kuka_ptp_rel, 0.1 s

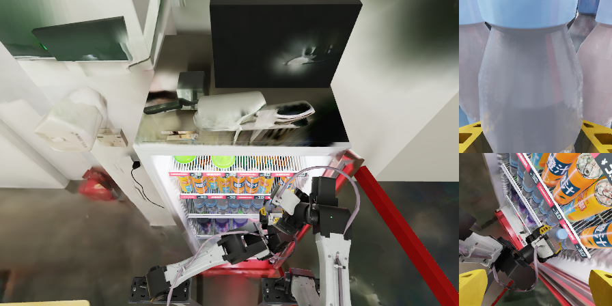R joints -7 56 65 -75 -25 -62, 205 -184 698, 44 38 -81, 83 -53 20, 76. L joints -68 171 95 55 -68 -21, 345 -198 353, 99 2 -13, 3 -100 2, 54. Camera -99 -22 1448, 57 1 -82, 1 -100 -1

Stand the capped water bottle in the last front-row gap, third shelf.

R: GRIP(76.4)
L: PTP_REL {A1 0.44, A2 0.33, A3 0.52, A4 0.25, A5 0.42, A6 0.53}
L: GRIP(13.9)
